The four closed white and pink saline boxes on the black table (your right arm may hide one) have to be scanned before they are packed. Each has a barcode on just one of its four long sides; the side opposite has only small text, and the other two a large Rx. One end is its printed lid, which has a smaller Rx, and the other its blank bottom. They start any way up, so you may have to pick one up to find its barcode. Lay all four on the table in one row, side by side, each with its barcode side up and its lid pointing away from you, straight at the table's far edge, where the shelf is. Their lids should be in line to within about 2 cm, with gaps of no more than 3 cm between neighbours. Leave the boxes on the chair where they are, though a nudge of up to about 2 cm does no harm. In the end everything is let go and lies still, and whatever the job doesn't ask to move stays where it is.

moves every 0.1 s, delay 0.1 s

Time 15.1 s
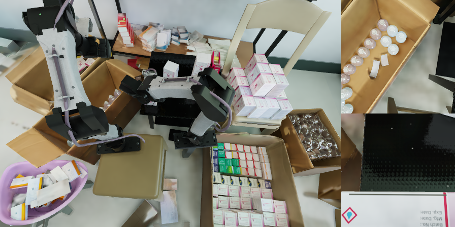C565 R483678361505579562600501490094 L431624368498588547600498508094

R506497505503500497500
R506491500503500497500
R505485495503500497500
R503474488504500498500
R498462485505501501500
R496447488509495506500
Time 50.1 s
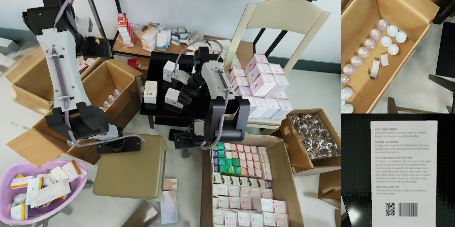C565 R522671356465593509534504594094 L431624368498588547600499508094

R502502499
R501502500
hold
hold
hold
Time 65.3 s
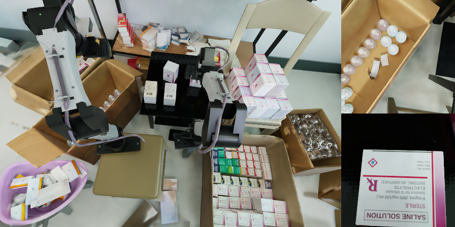C565 R544673386507578562599501488094 L431624368498588547600499508094

R503524515499503500500
R502517511499503500500
R501512508
R501507506
R501504505
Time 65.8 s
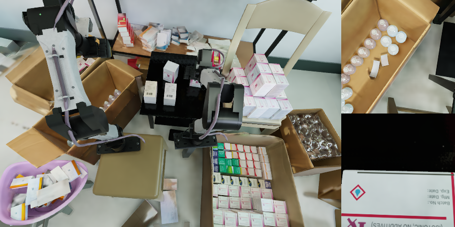C565 R544681391507580560599501487094 L431624368498588547600499508094

R501502503501502499460
R501500502501502499460
R501500501501502499460
R500499501501502500460
R500500501500502500460
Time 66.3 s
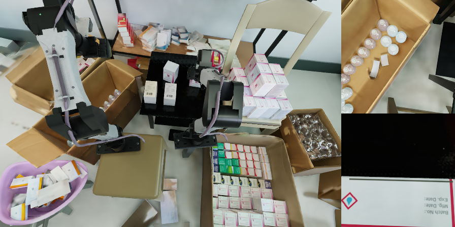C565 R545681391507579560599501487059 L431624368498588547600499508094

R500500501500502500460
R500499501500502500460
R500493501
R500486501
R499479498501506500490
R497471497502509499490
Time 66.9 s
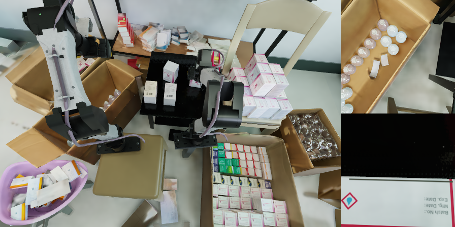C565 R544681388508582557599500485059 L431624368498588547600499508094

R496472494504517499490
R493471493507522498490
R494471492508527498490
R496472490509531498490
R499472493510531498490
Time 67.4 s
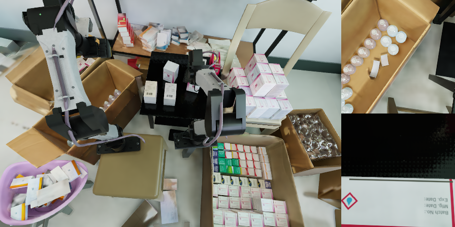C565 R539680380520585549595496469059 L431624368498588547600499508094

R500470497512529498490
R503470505513522499490
R503477508513518499490
R502482508512514499490
R500486507510511499490
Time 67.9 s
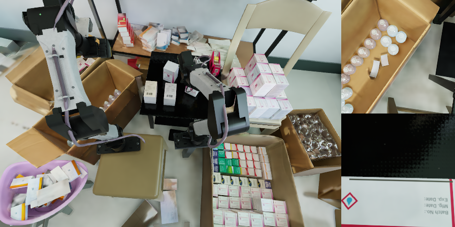C565 R538677376532583546585496448059 L431624368498588547600499508094

R501488506508508499490
R502491506506506498490
R502495506506505498490
R501498505505504498490
R502499504505503498490
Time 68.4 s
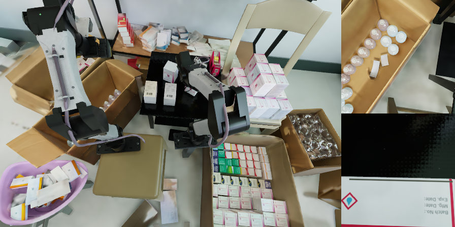C565 R538678377533581548583499444059 L431624368498588547600499508094

R502500502504503497490
R502497503503503497490
R502495503503503497490
R502494504504503498490
R502492504504503498490
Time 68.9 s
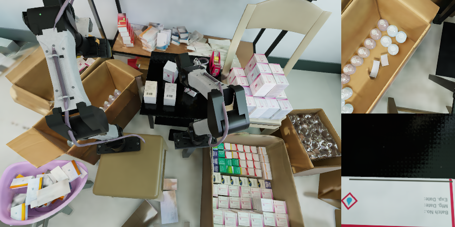C565 R538679377534582547583498444059 L431624368498588547600499508094

R502493504504503498490
R502493504504503498490
R502492504504503498490
R502492504504503498490
R502492504504503498490
R502493504504502498490
R502492504504502498490
R501493504504502498490
R501493504504502498490
R501493504504502498490
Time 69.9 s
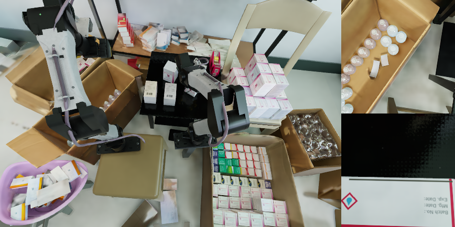C565 R538679377535581547582498443059 L431624368498588547600499508094

R501494504504502499490
R501494504504502499490
R501494504503502499490
R501494503503501499490
R501494503503501499490
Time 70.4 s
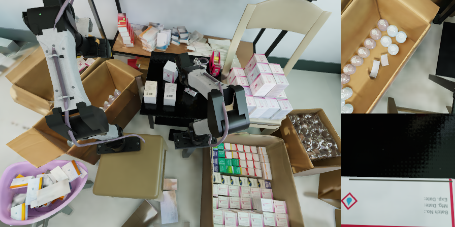C565 R538679377535580548582498443059 L431624368498588547600499508094

R501494503503501499490
R500494503503501499490
R500494503503501499490
R501494503503501499490
R501494503503501499490
R501494503503501499490
R501498504504502498490
R501501504505502498490
R501504502504502498490
R502507499502502498490
R501504500501502498536
R501502500500502498536
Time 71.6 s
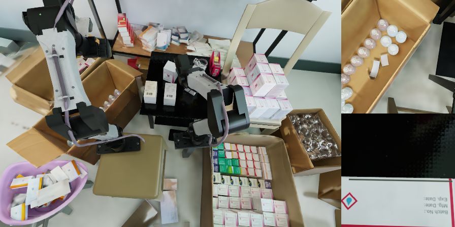C565 R539680378537578551581500442079 L431624368498588547600499508094

R501502499500501499528
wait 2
R500502499
R500502499
R497496495
R494490491
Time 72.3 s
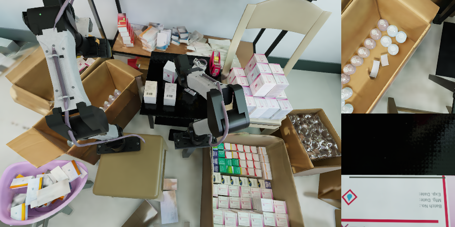C565 R539680378537577551581499442094 L431624368498588547600499508094

R489478485
R486466485503501501500
R490459490507494502500
R496458494510488502500
R505470495508480500500
